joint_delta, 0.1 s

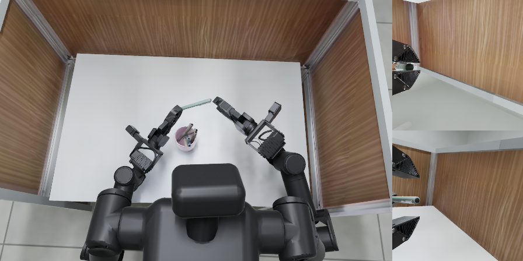R joints 10 -27 2 -126 -115 32 -25, 442 -52 260, 66 72 -20, 1 -27 -96, 61. L joints 19 15 -3 -107 102 30 -22, 430 97 219, 79 -55 27, -19 21 96, 12. Camera 8 14 1267, 31 1 -95, 4 -100 0

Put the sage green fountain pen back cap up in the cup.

L503493497505495494490488
